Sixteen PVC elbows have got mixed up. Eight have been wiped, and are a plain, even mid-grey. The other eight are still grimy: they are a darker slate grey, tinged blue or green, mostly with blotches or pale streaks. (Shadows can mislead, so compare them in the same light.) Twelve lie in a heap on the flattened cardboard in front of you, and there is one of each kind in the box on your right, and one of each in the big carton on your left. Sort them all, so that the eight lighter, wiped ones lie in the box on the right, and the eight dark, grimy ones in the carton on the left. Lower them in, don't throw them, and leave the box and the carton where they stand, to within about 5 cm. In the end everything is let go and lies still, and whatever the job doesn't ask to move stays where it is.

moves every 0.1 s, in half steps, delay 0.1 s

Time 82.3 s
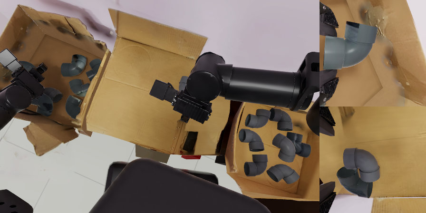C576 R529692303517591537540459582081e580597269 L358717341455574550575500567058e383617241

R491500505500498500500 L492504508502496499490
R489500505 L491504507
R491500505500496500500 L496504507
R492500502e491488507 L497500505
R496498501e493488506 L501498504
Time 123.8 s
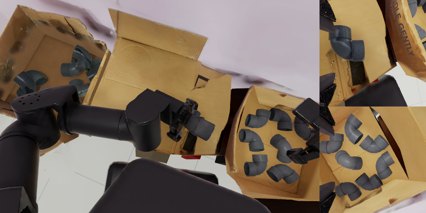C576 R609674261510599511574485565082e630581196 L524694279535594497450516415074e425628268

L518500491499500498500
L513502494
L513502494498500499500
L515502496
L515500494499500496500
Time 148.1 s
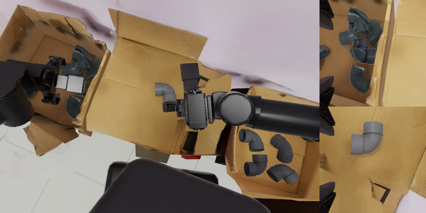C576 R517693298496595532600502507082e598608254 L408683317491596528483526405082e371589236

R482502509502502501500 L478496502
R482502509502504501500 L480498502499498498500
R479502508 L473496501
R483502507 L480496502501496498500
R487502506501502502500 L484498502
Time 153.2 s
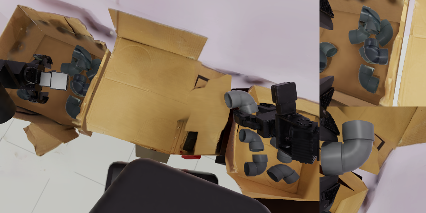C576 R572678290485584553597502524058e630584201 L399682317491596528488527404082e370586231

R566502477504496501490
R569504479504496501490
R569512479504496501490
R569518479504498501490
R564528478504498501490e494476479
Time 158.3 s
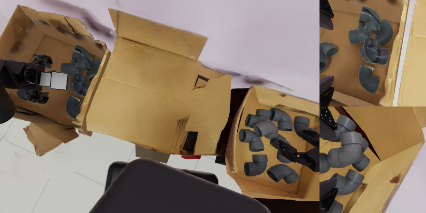C576 R616701270475575561593500538075e629579187 L399682317491596528488527404082e370586231

R475382515502498501505e482422457
R472394504e478424467
R472410487
R480450489
R489484499
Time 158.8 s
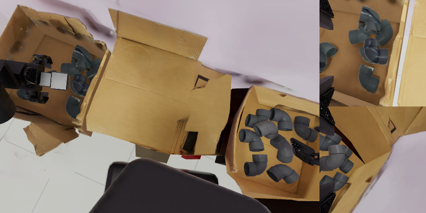C576 R611675270475574562592500538082e624561176 L399682317491596528488527404082e370586231

R496500499
hold
hold
hold
hold
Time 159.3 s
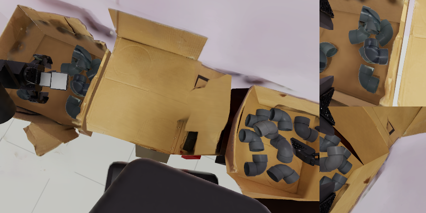C576 R610674270474574562592500539082e624560175 L399682317491596528488527404082e370586231

hold
hold
hold
hold
hold
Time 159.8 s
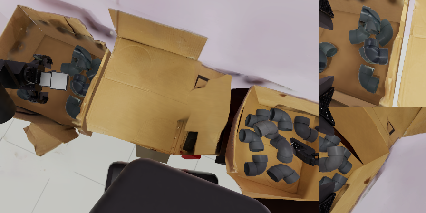C576 R610674270474574562592500539082e624560175 L399682317491596528488527404082e370586231

hold
hold
hold
hold
hold
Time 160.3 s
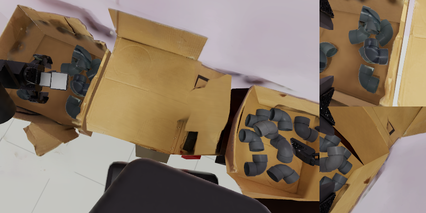C576 R610674270474574562592500539082e624560175 L399682317491596528488527404082e370586231

done
